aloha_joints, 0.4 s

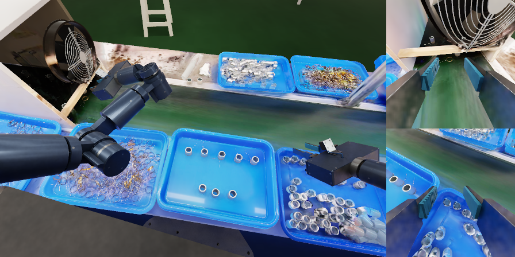R joints 135 -42 18 125 28 -56 -138, 499 -267 108, 57 43 -70, 60 -80 0, 43. L joints -125 -110 101 -53 70 105 -97, 587 534 109, 6 87 -49, 100 -7 0, 41. Torso joints 522. Base. Head 14 57. Camera 152 21 652, 52 12 -85, 25 -97 1
[-2.182, -1.924, 1.755, -0.926, 1.222, 1.832, -1.688, 0.45, 2.363, -0.740, 0.319, 2.174, 0.497, -0.984, -2.402, 0.47, 0.522, 0.000, 0.000, 0.000, 0.251, 1.000]

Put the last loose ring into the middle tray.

[-2.183, -1.924, 1.753, -0.921, 1.222, 1.831, -1.690, 0.45, 2.394, -0.740, 0.328, 2.193, 0.531, -1.013, -2.402, 0.47, 0.511, 0.000, 0.000, 0.000, 0.251, 1.000]
